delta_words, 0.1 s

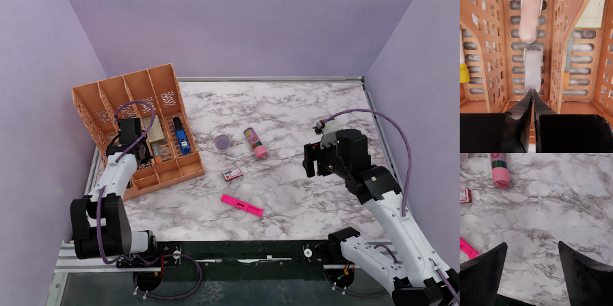R 272 759 395, -25 65 72, 94 0 33, 67. L -299 883 463, -22 81 54, 93 1 36, 0. Camera 961, 1 88 48, 100 -2 0

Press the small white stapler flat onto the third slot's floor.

R right 0 close 1 L right 3 down 7 away 1 tipaway 0
